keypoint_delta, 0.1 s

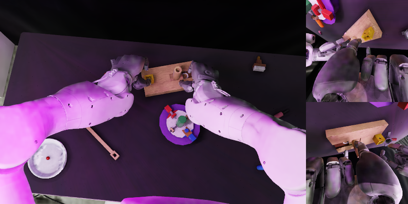R 120 890 328, -26 94 21, -59 2 -81, 36, tips -49 -73 200, -45 -118 200, -24 -78 97, -4 -79 90, 16 -86 80. L -21 853 323, 34 94 7, -19 0 98, 31, tips -45 80 195, -43 119 195, -24 82 99, -5 83 92, 16 87 82. Camera 953, 0 97 26, 100 0 0

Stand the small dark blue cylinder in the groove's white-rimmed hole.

R527488504505495516511506503t500500500i500501500 L500500500499500504501500496t500501500i500499500m500500500r500500500
